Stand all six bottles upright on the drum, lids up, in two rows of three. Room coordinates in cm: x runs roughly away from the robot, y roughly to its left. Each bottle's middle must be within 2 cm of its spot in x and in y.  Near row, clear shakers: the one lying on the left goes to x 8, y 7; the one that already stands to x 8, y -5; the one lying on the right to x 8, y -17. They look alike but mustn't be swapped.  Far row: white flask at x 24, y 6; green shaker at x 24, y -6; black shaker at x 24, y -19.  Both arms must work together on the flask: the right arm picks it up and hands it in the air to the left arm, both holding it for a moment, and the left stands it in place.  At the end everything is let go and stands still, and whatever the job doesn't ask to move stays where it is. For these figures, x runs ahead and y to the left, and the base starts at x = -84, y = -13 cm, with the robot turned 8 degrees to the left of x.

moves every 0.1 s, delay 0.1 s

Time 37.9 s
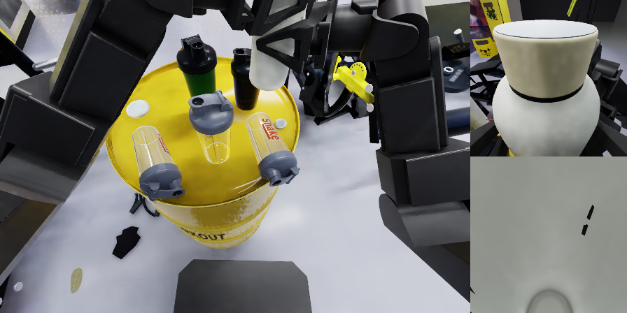C559 R511549335408521533534501594072e589590272 L520535334591523535536502407071e419570291

L500500500500500500495
L499500500500500500506
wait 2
R500501500500500500523
R500500500500500500523
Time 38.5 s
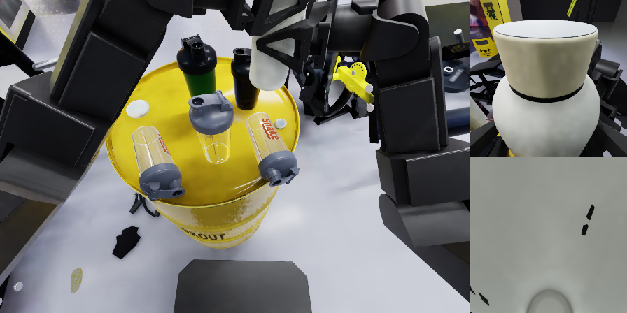C559 R511549335408520533533500594079e589590272 L520535334591524535536502407071e419570291

R501501500499500499515
R501501500
R509499498499500500507
R517498496499500500507
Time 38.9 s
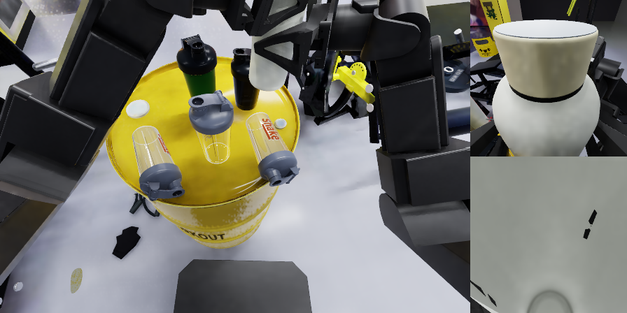C559 R511548334407520531532500595095e591589271 L520535334591524535536502407071e419569291

R528497494 L500494500
R533496492 L499489501
R527501494502499497500 L485485505
R518508496504496496500 L471481510502498499500
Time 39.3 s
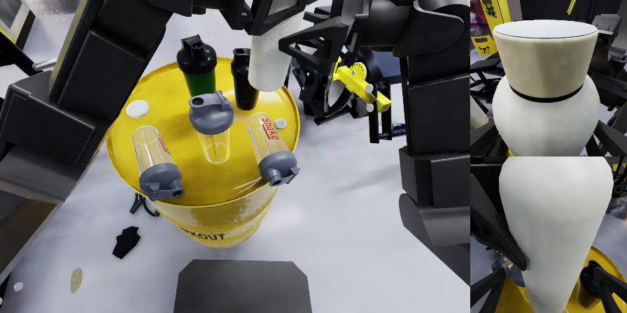C559 R521545330407521531531497595098e598587270 L520534333592524532533500406071e416568290

R507520499507489491500 L446484517502493499500
R502531504511483486500 L430488519501491500500
R498537506513478483500 L423495512500488500500
R495539505514476481500 L424500505499487499500
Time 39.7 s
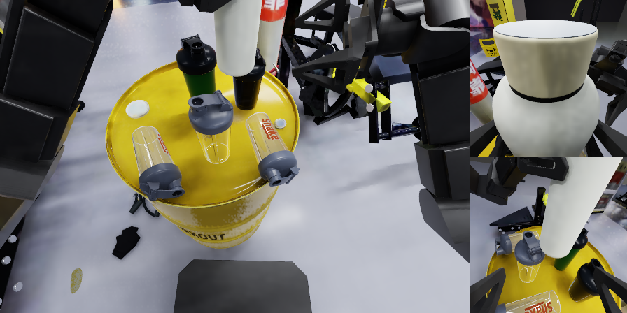C559 R522554327406533512503473596098e602580273 L496529340588523542543501410071e404565282

R492539498514476480500 L429510499500486499500
R490536492515476480500 L433511498501486499500e468508450
R489529487513480483500 L441516508501488499500e479508460
R487521485510484487500 L447520521501490499500
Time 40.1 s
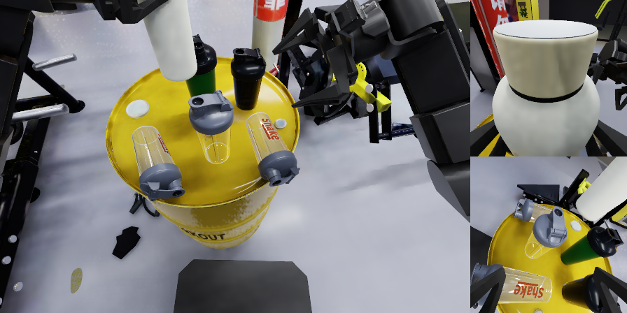C559 R520565323418556492463457582098e603569283 L471535341580522556557500418071e390566267

R486517479510483488500 L452533533499491500500
R489512473512481487500 L453541539499492499500
R498510476516480485500 L464554534497494499500
R498514478517478484500 L471565531496495499500
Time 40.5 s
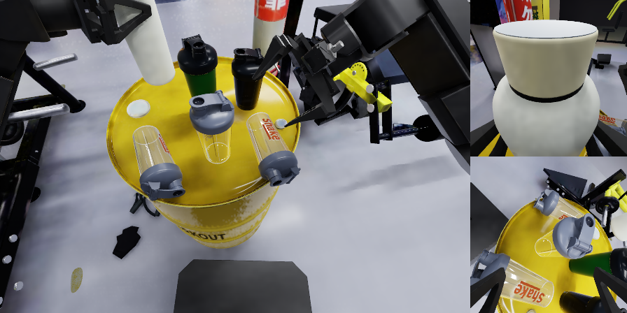C559 R515572316432572486437453562098e604556290 L456550353575521562564502423071e388569260

R499512482514478485500 L482568520497497499500
R502512490513481487500 L491571515497498498500
R505516499514480486500 L497563506497500498500
R506520503515477485500e491432517 L498555504497499499500
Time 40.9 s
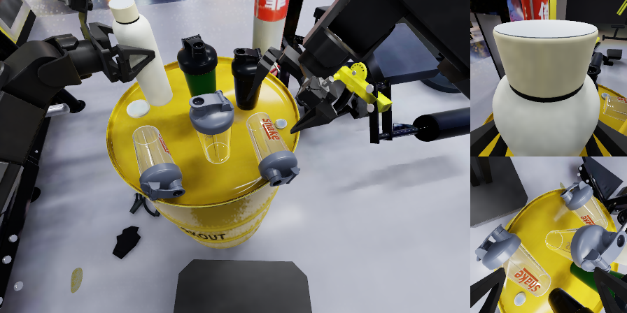C559 R515577314451586485416457532098e603536297 L451576359574521564565501424071e391574257

R515525512517474481500e484421516 L499536502
R525532526520475478500 L501519501
R523540523514479479500 L502506501
R515542522512481482500 L502502501
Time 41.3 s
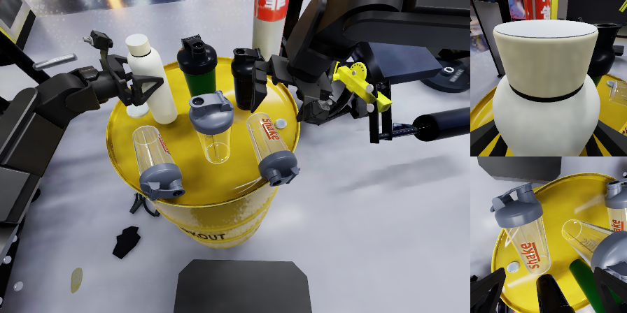C559 R522586322478597498403478490098e598515302 L450587359573523564566500425071e393578256

R504540515507487489500 L503500500
R501537509503495494500 L503500500
R499528508502499497500 L503500500
R497527501 L503500500
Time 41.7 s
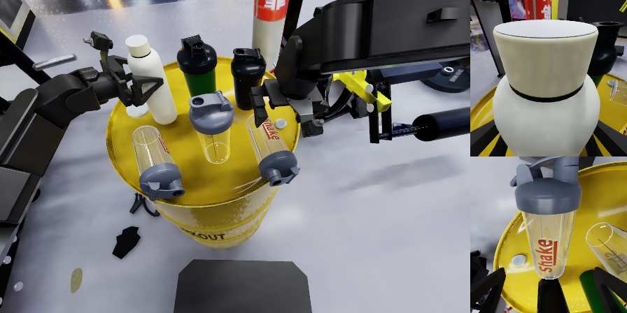C559 R524599326488599502403489478098e591514305 L450587359573523564566500425071e393578256

R496516501 L502499500
R496508502
R497505503 Le503504500
R497505502 Le503504500
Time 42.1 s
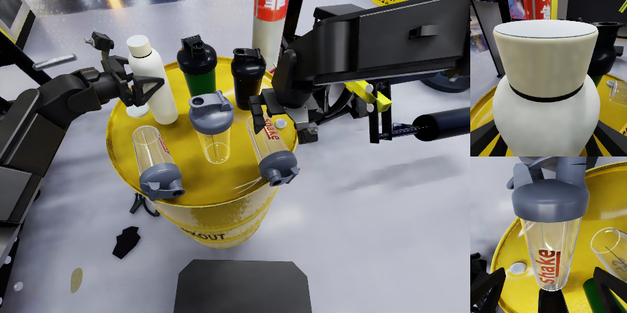C559 R524601326488599501403489478098e590516305 L451588359574523563565500424071e393578256

R497505502 L499498501
R497505502 L497498501
R498505501 L497498501
R500503500 L497499500
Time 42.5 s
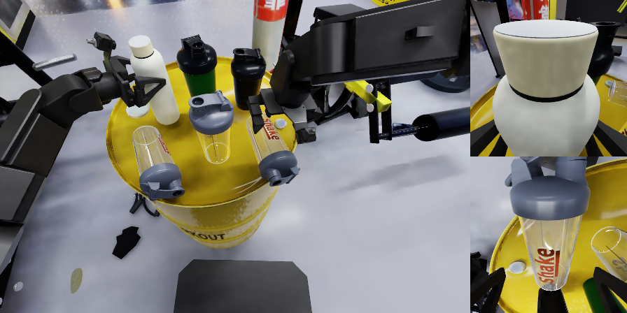C559 R523602326489599502403489477098e589516306 L451587359574522564565500424071e394579256

hold
hold
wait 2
L500505499
L500510497
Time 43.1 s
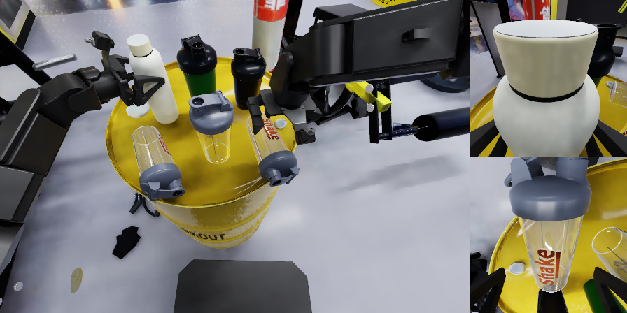C559 R523602326489599502403490477098e589517306 L451587359573522564566501425071e394579256

L499512498
L500513498
L501508500499500499525
L503505499499500499525
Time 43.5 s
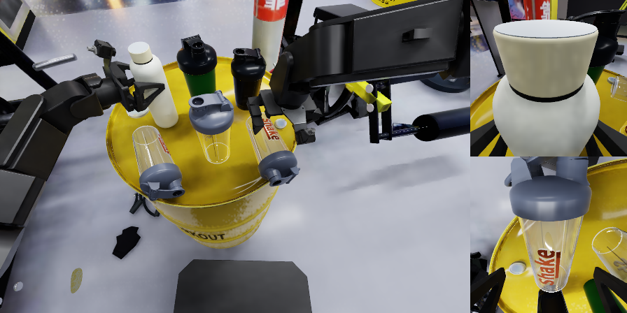C559 R523602326489599502403490477098e589517306 L450591358573522564566500425079e394580255

L505503500500501499516
L505503499
L498502494499501500506
L491501489499500500506
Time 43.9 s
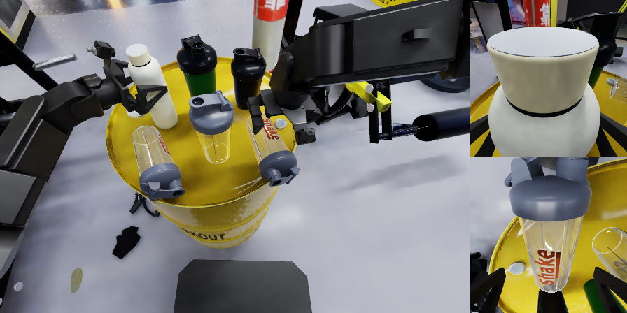C559 R523602326489599502403490477098e589517306 L450590358574521564566500425096e393579254

L483497481500502502500
L476498473500504506500
L474497465502512515500
L478497458504520523500
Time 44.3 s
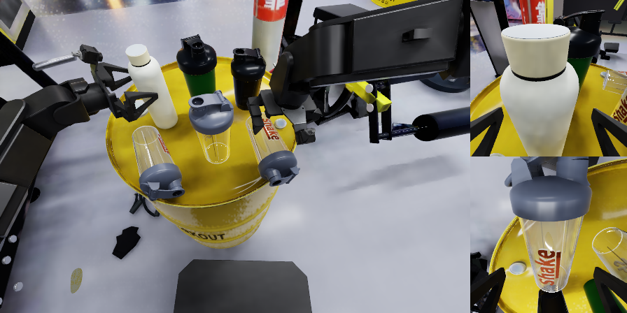C559 R523602326489599502403490477098e589517306 L443589348578526557558506419099e387574250

L487500458505524529500
L498499459505527530500
L512495464506529530500
L517497467507529530500
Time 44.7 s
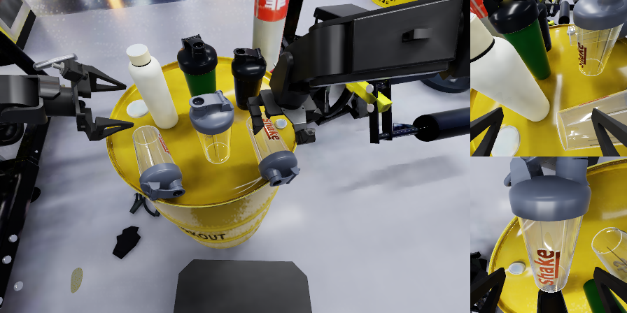C559 R523602326489599502403490477098e589517306 L439590332576556532518529406099e380563250

L521499470507530530500
L523500472506530531500e498469530
L522501475506530531500e500465535
L515503473506531533500
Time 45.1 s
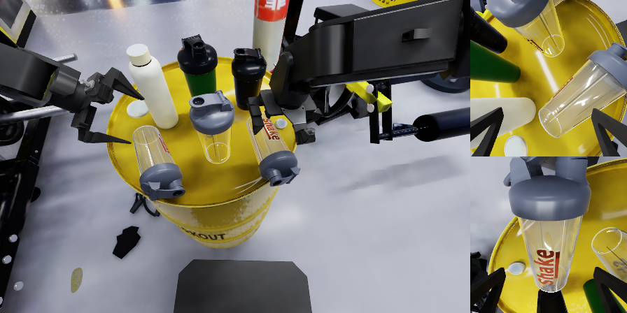C559 R523602326489599502403490477098e589517306 L447590321554583511465534413099e380552260

L512506475505529530500
L515505477504528528500
L512506478504527527500
L511508479503526526500
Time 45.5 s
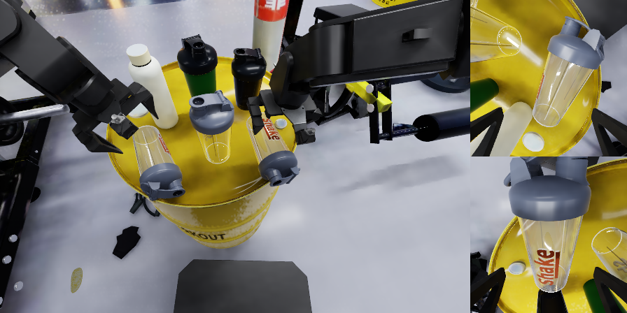C559 R523602326489599502403490477098e589517306 L450592314519598505426518435099e383538274

L508511483502521521500
L506510485501517516500
L501515493501509509500
L500520493498504504500e507498508
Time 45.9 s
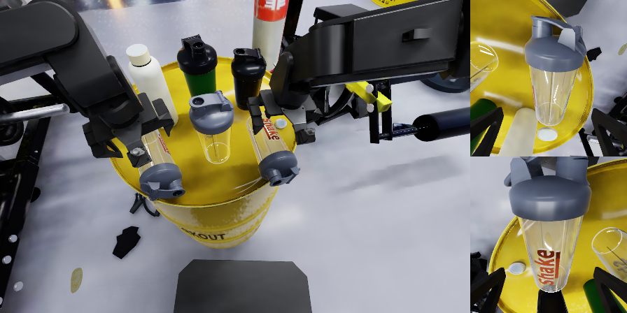C559 R523602326489599502403490477098e589517306 L452596310498600508412502453099e390528285

L499520497e504499504
L497519493498502502500
L500509496
L502506494e502499503
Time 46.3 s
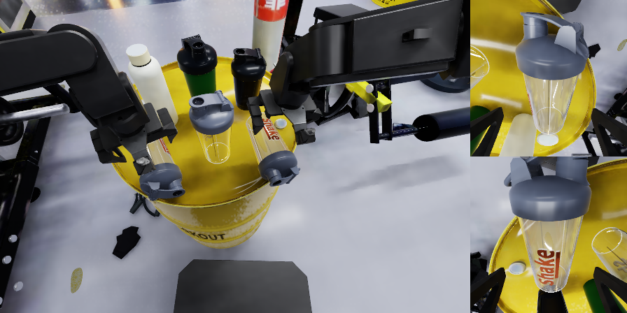C559 R523602326489599502403490477098e589517306 L451601311496600509412501453099e391528286

L502504495e502497503
L499503495
hold
hold
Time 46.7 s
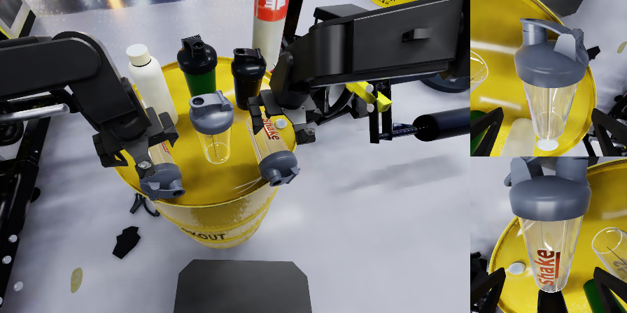C559 R523602326489599502403490477098e589517306 L452602310497600508412501453099e391529286

L500501498
hold
hold
hold
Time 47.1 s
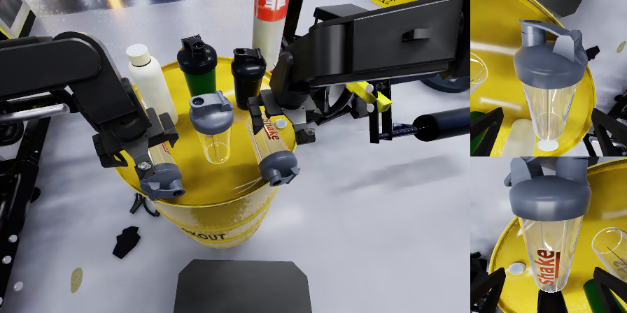C559 R523602326489599502403490477098e589518306 L452602309497600507411500454099e391529286

R497507501 L500508500
R496515501 L500515500
R494526501 L500525497e504504504
R494531501 L499533496e506505506
R495533502 L495535495497500502500
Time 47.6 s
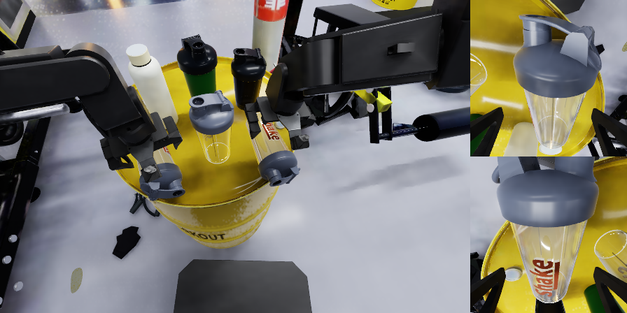C559 R521612327488599502403489477098e586524307 L452611310497600509411501455099e393531287

R496532502 L497533501
R498525502500500500495 L497529498497499501495
R498518502500500500495 L495524495497499501495e506502506
R500508503500501500493 L497513500499498501493e504495505
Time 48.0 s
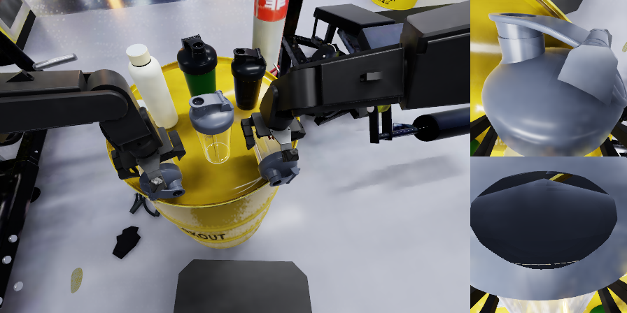C559 R520621327488599502403489477094e584529307 L453620309498600507411502455094e395533289

R499503502500500500493 L494505500499499502493
R498500501500500500493 L498500504501499500493
R499500501500500499493 L497501503501499500493
R499500501500500500493 L497494501500499500493
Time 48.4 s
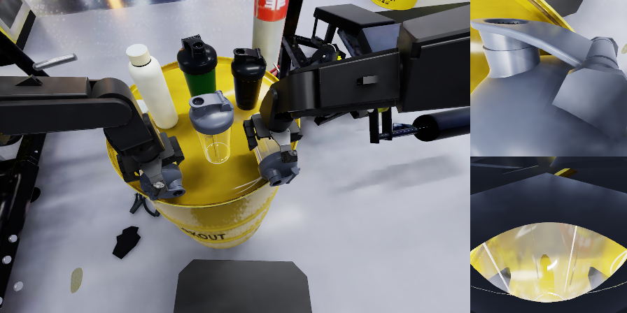C559 R520621327488599502403489477084e583530307 L452621309497600507410500455084e396531290

R499500501500500500493 L497488501500498500493e499485501
R501494501500501500493 L501476504496493492493e491477493
R500487501500500500493 L501469508493489485495
R497476501492507505493 L502464511489480476506
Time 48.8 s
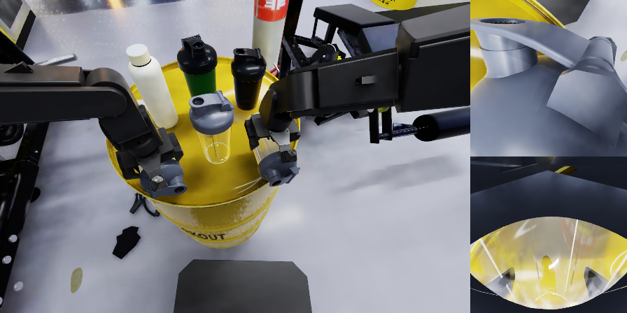C559 R520622327489599502403490477077e584530307 L455614308508600498413505450083e394527288

R494467503485514510495 L503460517486474470500
R493462513480523516495 L503463523486472469500
R500463521475530517506 L502468524486472469500
R504473522473533518500 L499476519485472468500
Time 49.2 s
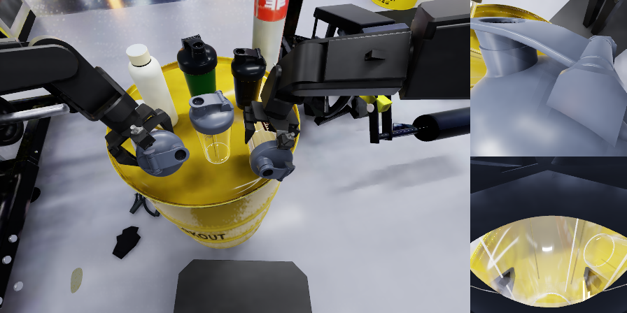C559 R515607327464589474407467514077e589532305 L461597313560579485448524418083e384524278

R504483517471533518500 L496483514483472468500
R504491511470532519500 L493488509481473468500
R503491514471532519500 L493488510482473469500
R502487515471532518500 L493491509485476473500
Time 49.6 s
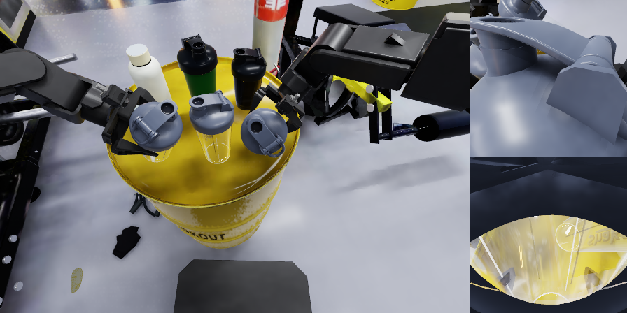C559 R513604327433564462429462560077e595540301 L463590315590543493486514402083e380529271

R501485516471531517500 L492495506487480477500e491520480
R500484515473529518500 L494500504491486483500e495518486
R500485515474529517500 L494506504495490489500
R503488513478525514500 L494510504497494495500
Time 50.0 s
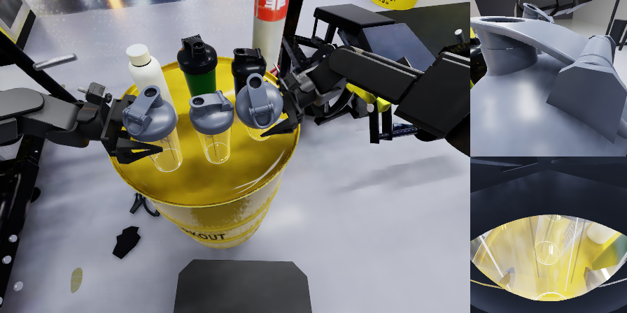C559 R509598331408531474468483593077e599554294 L462591316598519507507500400083e377535266

R506491512482520512500 L495512503499497499500
R506496509488514508500 L495510502
R507502508493510505500 L497505501
R507504507497506504500 L499501501
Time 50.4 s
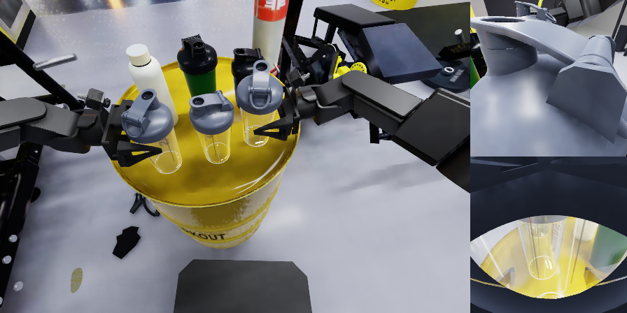C559 R508599332402516488488500599077e601564288 L461593317598519510510500400083e377536266

R507506507500503502500
R506504506
R504498505
R501494503
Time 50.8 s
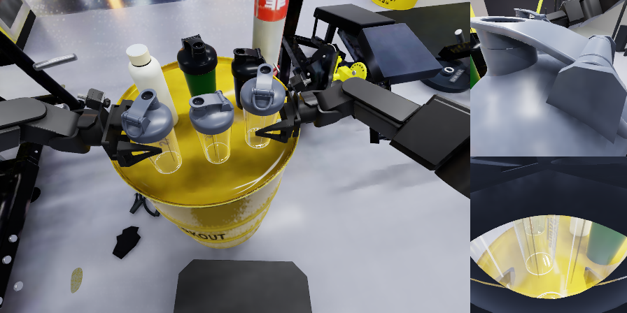C559 R510602333402515490490500599077e601565287 L461593317598519510510500400083e377536266

R501495503
R501495503 L499499502
R501495503 L500499502
R501495503
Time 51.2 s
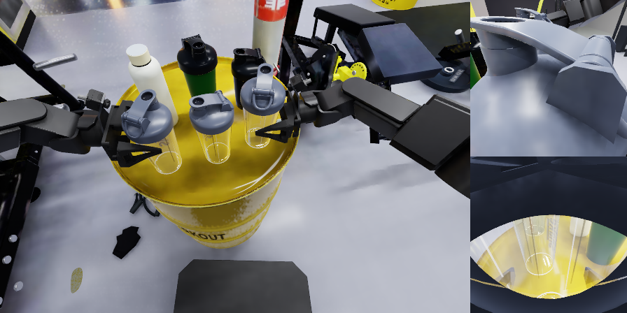C559 R510601333402515490490500600077e601565287 L460593317598518510510500401083e377536266

R501496502
R501497501
R501498501
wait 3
R500507499 L500505501501500499500
R500514499 L501509502502500498500
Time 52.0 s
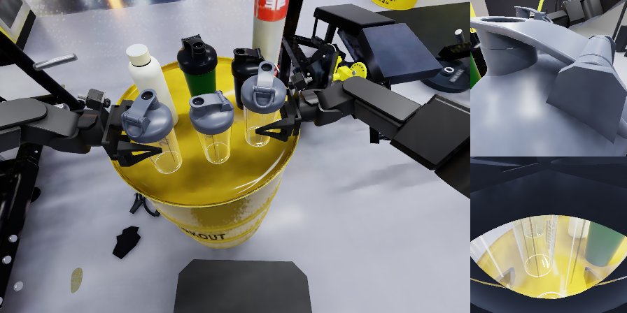C559 R510600334401513490490499600077e601565287 L461593317598517510510501401083e378537266

R501519500 L502513501
R498520499 L501512500
R495514497499499500523 L499507500500500499518
R494508497499499500523 L499504500500500500518
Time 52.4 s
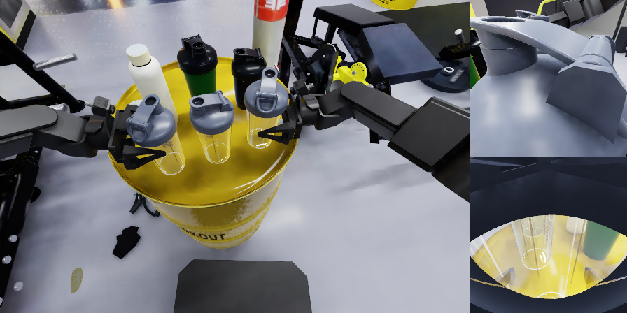C559 R512605335401512492492498600084e601566287 L461597317598515510510501401088e379539267

R496507496499499498515 L499503499500500501512
R497508497 L499503499
R503506497 L490501498
R510505498 L481500496
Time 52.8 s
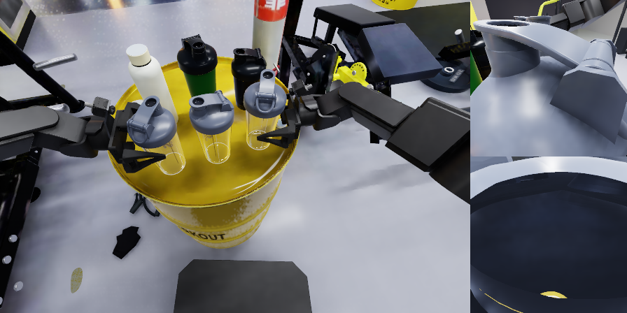C559 R511605335401513492491499600098e600566287 L461597317598515510509502400099e378539267

R523502501 L464496496
R535501503500501498500 L451493496500497502500
R551497502500507497500 L441490496499492504500
R557490500500511496500 L442486493499490504500
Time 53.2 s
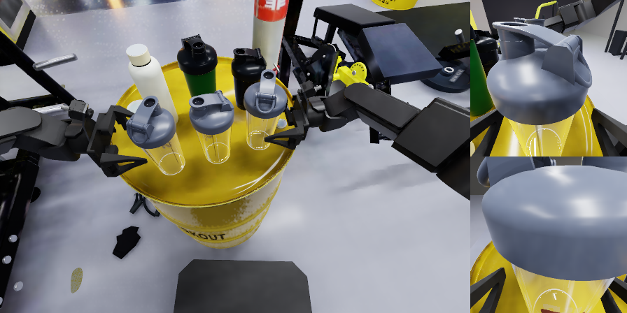C559 R521605335401513493493500600098e606564284 L447596314598515511511499401099e375535262

R550484494500510499500 L458486494500492502500
R538489489500509500500 L473488496500495502500
R522492490500505500500e522501476 L489493499
R513493491501502500500 L496494502
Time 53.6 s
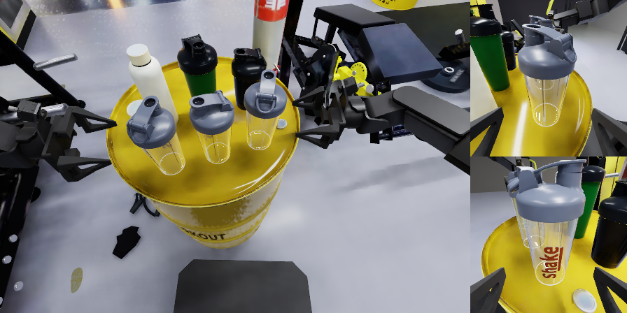C559 R537600333401514507507500600098e618562275 L435593312597518518518499402099e371530254

R506495497 L498495502
R504497496 L498495501
R503498498 L498495501
R503499498 L499497501
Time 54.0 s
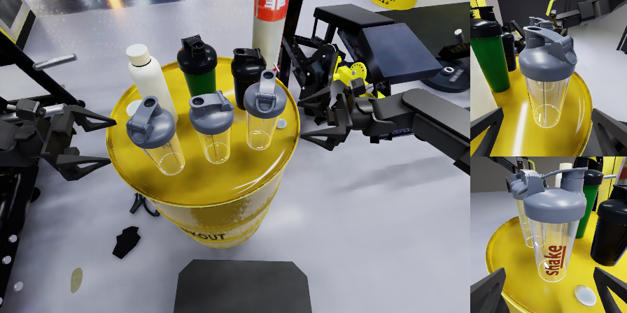C559 R538599332401513508508499600098e620562272 L435592313597518518518499402099e371530254

R504499498 L498499500
R504499498
R503500499
hold
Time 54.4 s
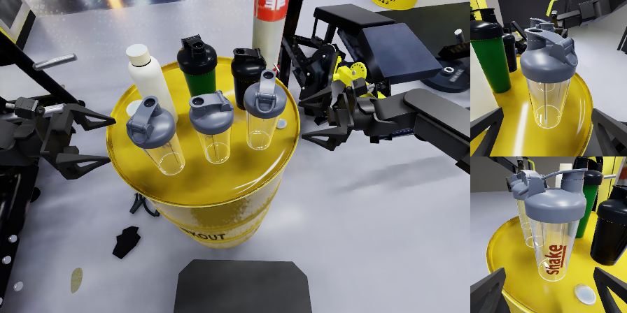C559 R539599332401514508508499600098e621562271 L435592313597518518519499402099e371529254

hold
hold
hold
hold
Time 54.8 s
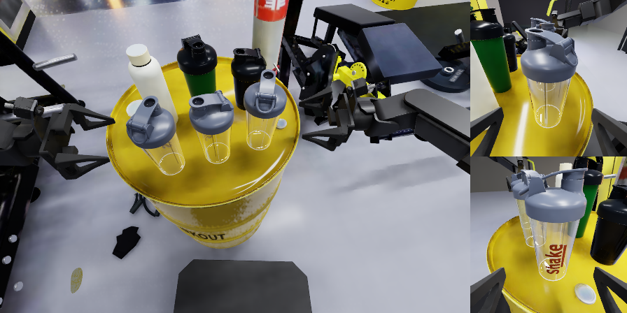C559 R539599332401514508508499600098e621562271 L435592313597518518519499402099e371529254

hold
hold
hold
hold
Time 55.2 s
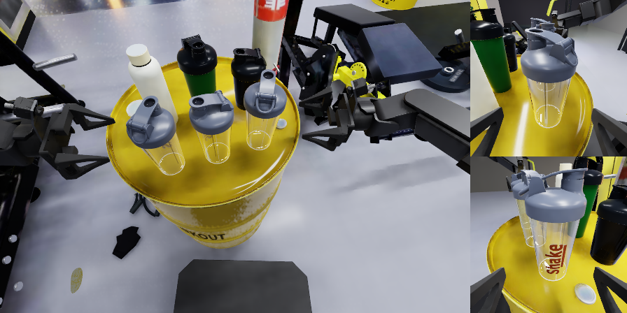C559 R539599332401514508508499600098e621562271 L434592313597518518519499402099e371529254

hold
hold
hold
hold
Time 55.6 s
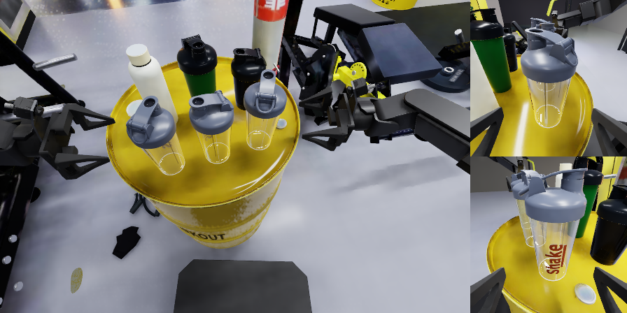C559 R539599332401514508508499600098e621562271 L434592313597518518519499402099e371529254

done
